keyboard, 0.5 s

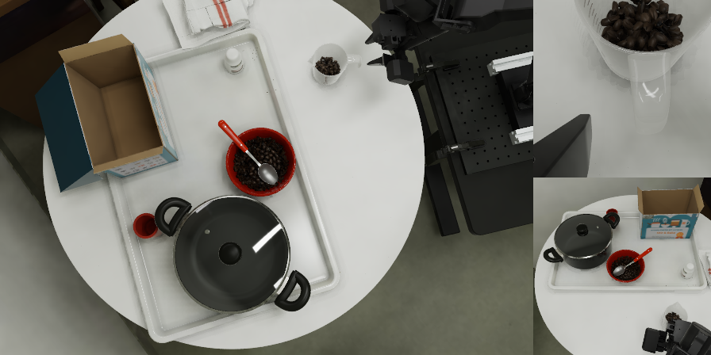R 227 1019 437, -58 81 -4, -5 1 100, 47. Camera 1138, -1 99 15, 100 1 0

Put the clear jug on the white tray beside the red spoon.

> a25 f40 q1 x15
